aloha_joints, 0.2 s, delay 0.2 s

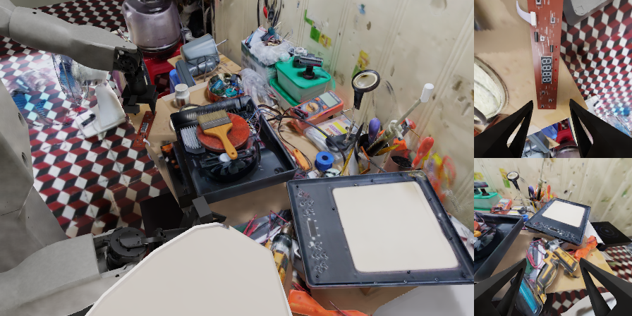R joints 32 -5 -4 125 -3 -25 0, 439 -269 189, 93 -4 -37, -3 -100 4, 89. L joints 3 60 -34 -100 -38 -1 69, 418 381 34, 1 0 -100, -87 49 -1, 61. Camera 290 -608 835, 30 60 -74, 90 -44 0
[0.061, 1.045, -0.595, -1.740, -0.671, -0.023, 1.211, 0.68, 0.553, -0.080, -0.065, 2.180, -0.058, -0.442, -0.007, 0.99]

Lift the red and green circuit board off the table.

[0.077, 1.018, -0.614, -1.728, -0.695, -0.028, 1.216, 0.69, 0.553, -0.080, -0.065, 2.180, -0.058, -0.442, -0.007, 0.99]
